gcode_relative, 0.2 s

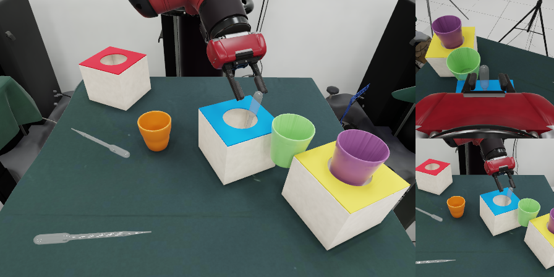R 642 70 196, 76 32 -57, 38 -92 -1, 34. Camera 1070 -35 458, -75 5 -66, 4 100 2

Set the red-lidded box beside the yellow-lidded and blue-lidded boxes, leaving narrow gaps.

G91 G1 X-21.7 Y-23.7 Z35.5 A-1.8 B3.9 C-4.3 S42.0
